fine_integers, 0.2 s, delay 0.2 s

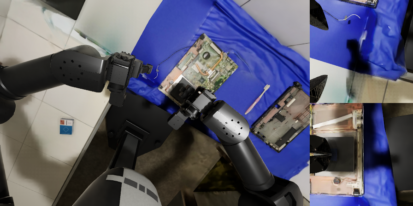R 416 -28 48, -1 0 -100, 13 99 0, 0. L 414 232 87, 17 4 -98, -22 98 0, 92. Camera 433 153 709, -21 -14 -97, 54 -84 0
41591,-2800,4786,-1967,-31299,47,0,41379,23225,8747,-3287,29498,319,9240

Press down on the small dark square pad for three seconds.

41601,-2876,4094,-1976,-31293,66,0,41377,23248,8733,-3292,29485,337,9239
